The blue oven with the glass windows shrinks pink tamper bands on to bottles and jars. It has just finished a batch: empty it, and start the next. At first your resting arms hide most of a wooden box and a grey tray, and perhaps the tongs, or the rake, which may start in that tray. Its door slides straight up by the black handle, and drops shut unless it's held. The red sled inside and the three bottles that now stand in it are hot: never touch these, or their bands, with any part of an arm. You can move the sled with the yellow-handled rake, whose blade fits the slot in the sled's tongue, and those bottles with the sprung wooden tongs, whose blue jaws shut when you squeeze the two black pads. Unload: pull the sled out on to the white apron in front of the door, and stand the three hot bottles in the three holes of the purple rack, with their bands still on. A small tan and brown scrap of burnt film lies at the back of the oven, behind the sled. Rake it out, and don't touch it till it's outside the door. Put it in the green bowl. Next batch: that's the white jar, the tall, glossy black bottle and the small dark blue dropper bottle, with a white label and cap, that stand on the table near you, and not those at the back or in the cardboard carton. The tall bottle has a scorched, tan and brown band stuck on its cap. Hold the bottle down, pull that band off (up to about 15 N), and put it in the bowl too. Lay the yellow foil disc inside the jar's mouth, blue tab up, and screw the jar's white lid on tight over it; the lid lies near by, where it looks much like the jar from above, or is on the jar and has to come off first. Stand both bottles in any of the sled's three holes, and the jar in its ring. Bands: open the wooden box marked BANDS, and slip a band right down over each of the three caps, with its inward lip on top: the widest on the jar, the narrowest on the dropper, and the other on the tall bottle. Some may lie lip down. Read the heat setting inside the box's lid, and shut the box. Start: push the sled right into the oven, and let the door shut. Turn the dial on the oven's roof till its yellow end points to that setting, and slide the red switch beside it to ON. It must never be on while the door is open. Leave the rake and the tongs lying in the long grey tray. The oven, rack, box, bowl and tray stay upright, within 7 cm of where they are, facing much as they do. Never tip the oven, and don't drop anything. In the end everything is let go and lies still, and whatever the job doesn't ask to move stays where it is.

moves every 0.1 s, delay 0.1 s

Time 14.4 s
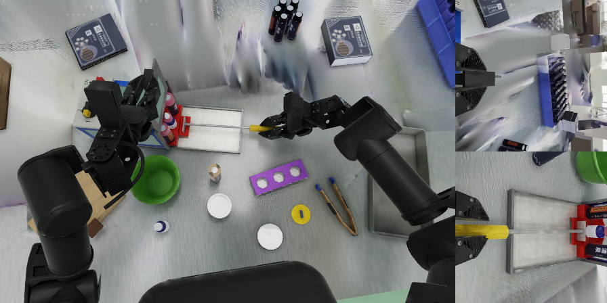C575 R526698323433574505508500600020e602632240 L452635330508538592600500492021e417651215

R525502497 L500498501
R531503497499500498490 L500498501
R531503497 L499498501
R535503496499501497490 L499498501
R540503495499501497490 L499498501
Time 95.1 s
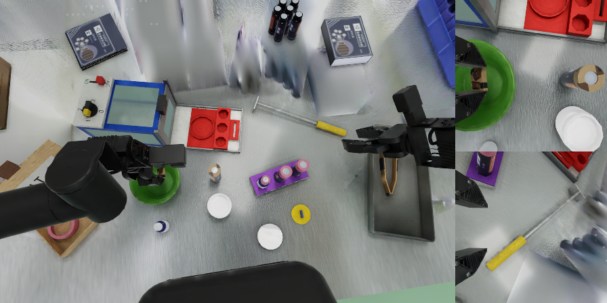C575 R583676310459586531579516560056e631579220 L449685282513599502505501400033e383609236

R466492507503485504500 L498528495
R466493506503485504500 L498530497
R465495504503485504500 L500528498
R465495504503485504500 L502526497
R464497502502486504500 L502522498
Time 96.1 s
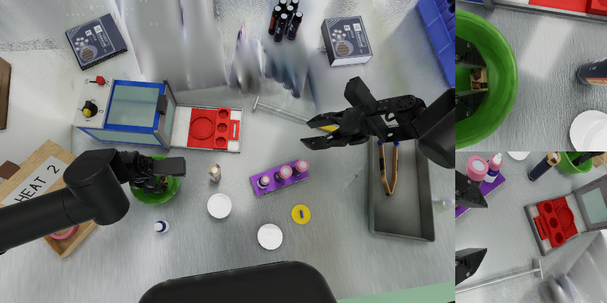C575 R550673311437577511537517591056e627593232 L448702281514599501506500400033e383614232

R464500500502485504500e488527515
R463501499502485505500
R463501498503485505500
R465502497503485504500
R466504494502485504500
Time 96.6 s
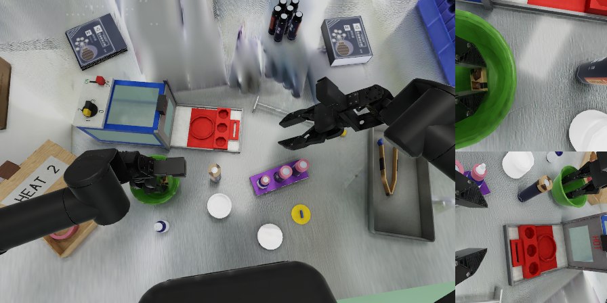C575 R531673310430572495507514599056e620605241 L449702281514599501506500400033e383614232

R466505493502485504500
R468508491502485504500
R469509489502485505500
R470511486502485504500
R471513485502485504500
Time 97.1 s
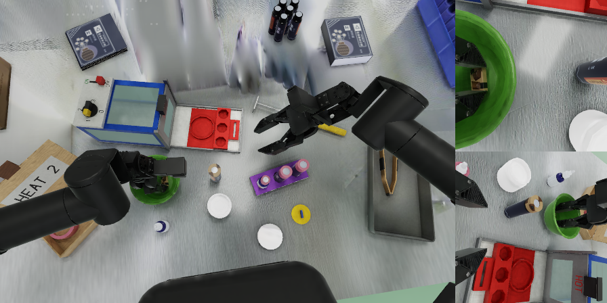C575 R515677305429567478479510597056e611613249 L449702281514599501505500400033e383614232

R471514483502485504500
R473516482502485504500
R483509489501491502500
R486508491501493502500
R485509490501491502500e485514504
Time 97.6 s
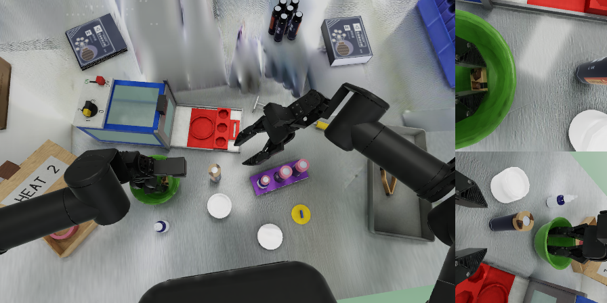C575 R505682298431564466459504591056e603620253 L449702281514599501505500400033e383614232

R483510487501490503500e482515504
R488506493500495502500
R492505495500496501500
R492506494501495501500
R491505494501495501500
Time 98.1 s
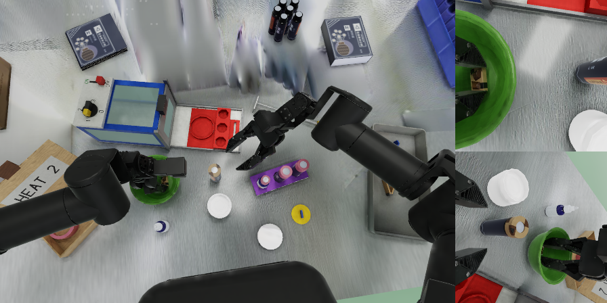C575 R499685294434562459448502586056e597624255 L449702281514599501505500400033e383614232

R493504495500497501500
R494503496500497501500
R495504496500497501500
R494504495501497501500
R494504496501497500500
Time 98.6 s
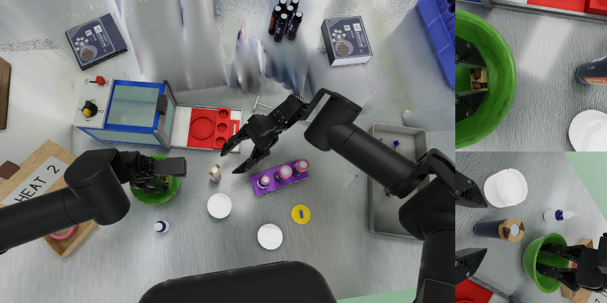C575 R496687292435562456444500583056e594626256 L449702281514599501505500400033e383614232

R496503497
R498501498
hold
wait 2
R492510493 L500500500500500500514
R483520487 L500500500500500500511
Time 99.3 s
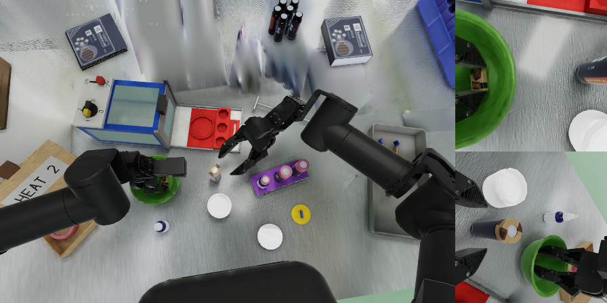C575 R495688291436562456443499582056e593627256 L449702281514599501505500400033e383614232

R481520484 L500500500500500500509
R485516487
R491510493 L500488500
R494507494 L500475500
R495506496 L499467501
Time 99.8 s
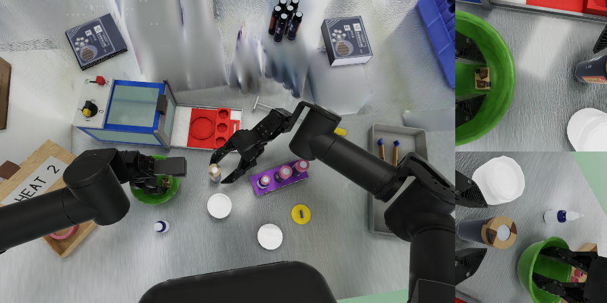C575 R488695286436562455442500582056e589630255 L449698280514599500505500400042e382612232

R495506495 L498466503
R496504497499499500460 L504465503502498496500
R499502498499499500460 L509464502503496493500
R499501499500500501460 L514470502504494488520
R500500500500500501471 L519477500504493485520
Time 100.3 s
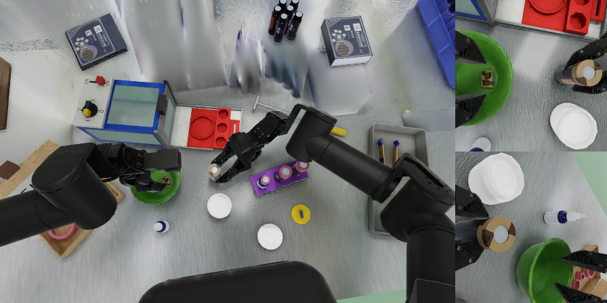C575 R487696284436562454442500581030e588631255 L452683281521598503509502400044e380608230

R500500500500500500471 L518482499504492484515
R500500500500500500471 L519483499504492484506e490497473
L517487499504492484500e489492473
L515488500505493485500
L515494498504492484500
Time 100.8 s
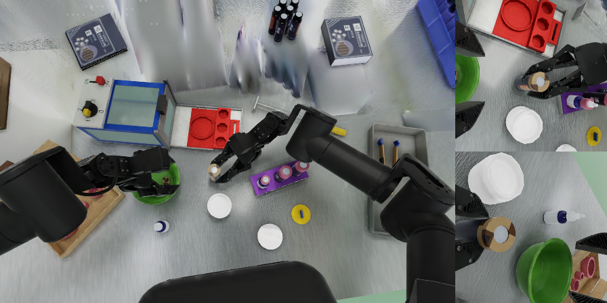C575 R487696284436561454442500581030e588631255 L464673281550585517524506403062e375607217

L515498497504492484500
L513504497503492484500
L513508496503492484500
L512510495502493485500e495486491
L510510493501494487500e497490497
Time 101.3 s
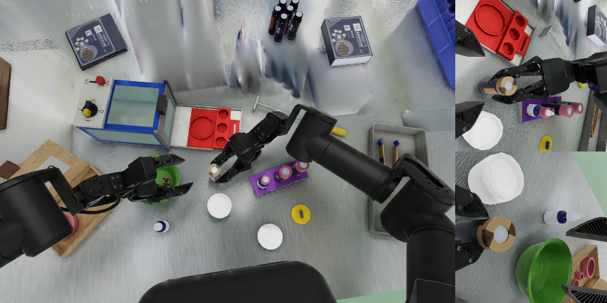C575 R487696284436561454442500581030e588631255 L474673282570564532538505408062e372602207

L506508496501495491500
L503506497501498495500
L503505497501499496500
L505504498501498494500
L506504498501497493500
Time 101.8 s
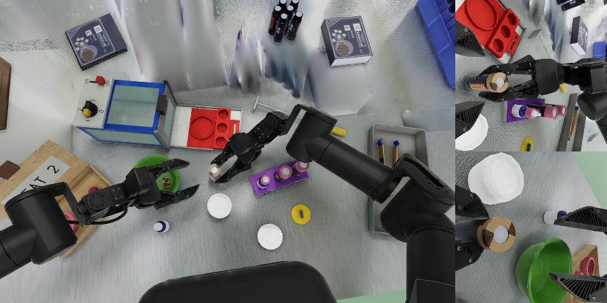C575 R487696284436561454442500581030e588631255 L476674281575555538543503410062e371601205

L506505497500497494500e501502504
L506505497501497494500e501502505
L503503499501498496500
L500503499
hold
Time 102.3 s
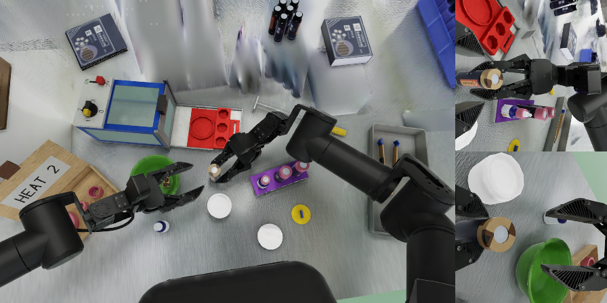C575 R487696284436561454442500581030e588631255 L479676281578547542548500412062e372603206

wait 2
L510504505
L519509510
L520509510
L514508508
L511507506
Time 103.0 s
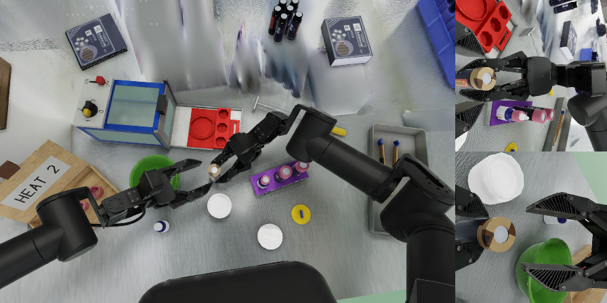C575 R487696284436561454442500581030e588631255 L486679284578546542548500412062e375611209

L511507506e506510511
L512507506e506510511
L512507506
L507504504500501501460
L501502501500500501460
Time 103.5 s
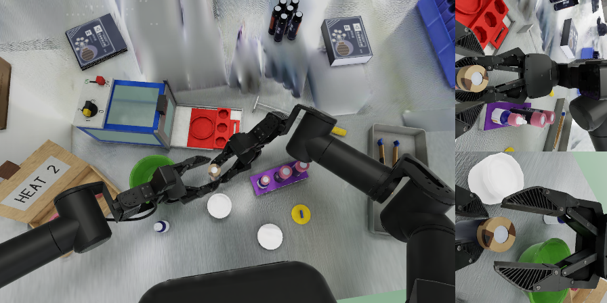C575 R487696284436561454442500581030e588631255 L491682287578547542548500412058e378616213

L499501500500500500460
L500501500500500500465
L500500500500500500466
L500500499500500500466
L500500499500500500466
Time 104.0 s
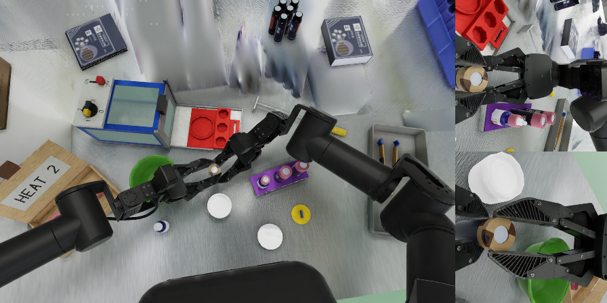C575 R487696284436561454442500581030e588631255 L491682287578547542548500412035e378616213

L499497500
L499494500
L500492499
L500490500
R502502501 L501488501
R502503502 L502487501
R503503502 L502473502
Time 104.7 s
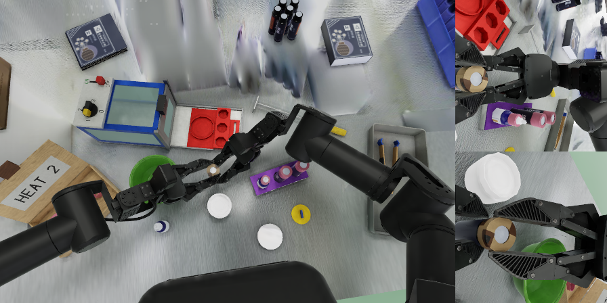C575 R486695284435560454441499581030e588631255 L490680287577548542548499412035e377614213

R503504502 L503459502
R503504502 L503468502
L499490501
L498500500
hold
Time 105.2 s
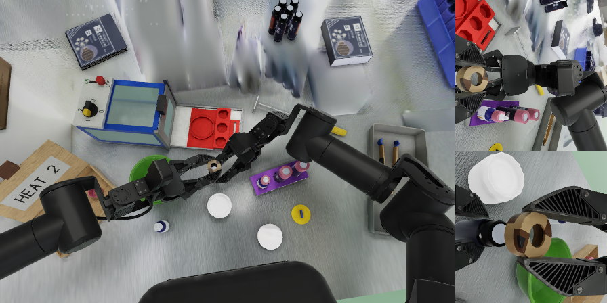C575 R487696284436561454442500581030e588631255 L491670287578546542548500412035e375610213

hold
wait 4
R501495501500501500490 L486504498497501507490
R502491503500502500490 L473508497494502514490
R503484508500504500490 L466506500494503516490
R503480512500505500490 L467505500495503516490
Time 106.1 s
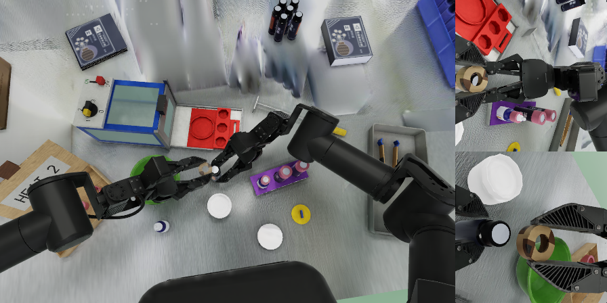C575 R487694285435561456444501583030e590630255 L482673285571561535545499411035e374606214

R504475520501507500490 L470505501495502515490
R505472526501508501490 L476503500496502512490
R506473527501508501490 L480502501497502510490
R505482530501510500490 L475504499495502512490
R503489534501511500490 L470505499494502515490
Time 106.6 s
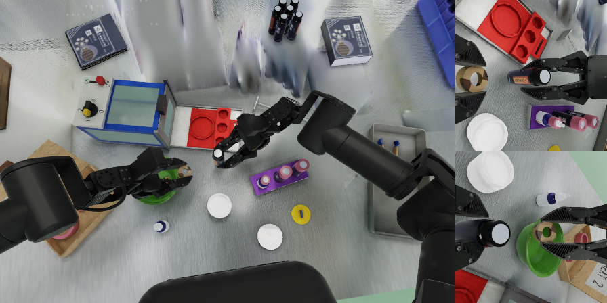C575 R490683297429562466457500590030e594626256 L467677283554580526542500409035e373601217

R502494536500512500490 L469505500494503516490
R502496537500513501490 L470505500494503516490
R501496536500512501490 L470506501494502516490e506497522
R501497536500512500490 L470507499494502515490e506495523
R500497536500513500490 L473510500495503513490
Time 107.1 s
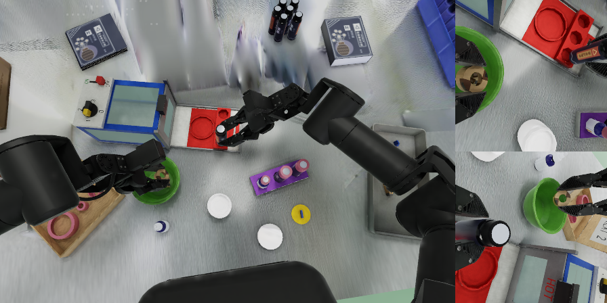C575 R491683315424562482478501597030e593625257 L451681281530595513538500408035e375601225

R500496536500512501490 L478513500496502511490
R501496536500512501490 L488520498497501507490
R501496535501512501490 L495524499498501503490
R499496521501507501490 L499518498
R498500515500503500490 L501519497e502500504
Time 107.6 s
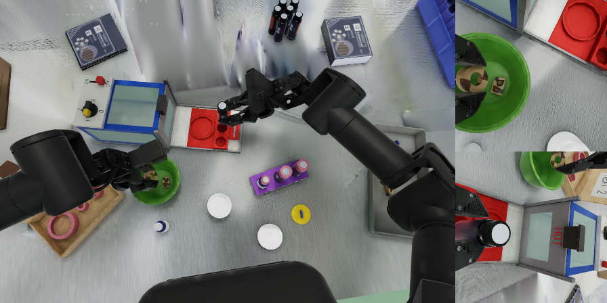C575 R492682330421562498497500600030e589626259 L444689281519598508537501407035e377602230

R498503515500502500490 L502520499e502500505
R498503514500502501490e489505503 L500519499
R498505510e489505502 L500515499
R498505509 L501513499
R499505508 L501513498
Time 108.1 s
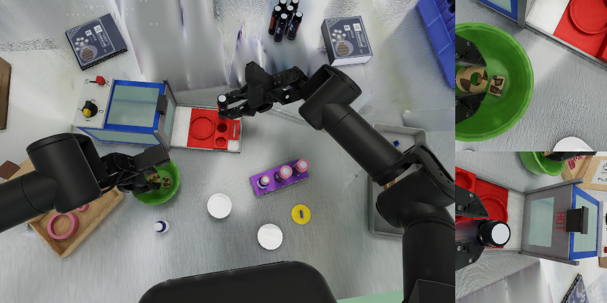C575 R492685336421561499499500600030e585627261 L444697281520598508536500407035e378603231

R498503507 L501511499
R497501504 L501507499
R498499501 L502506499
R498498501 L502507500
R499498501 L501509499
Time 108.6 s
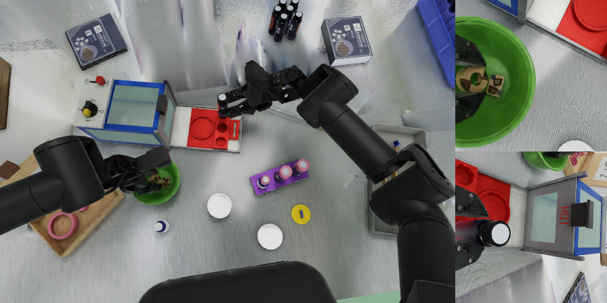C575 R492687338421561499500500600030e583627262 L444700281520598508536500407035e378604231

R499498500 L501508499
R498498500 L501505498
R498498500 L502503499
L501502499e501497504
L501502499e501497504
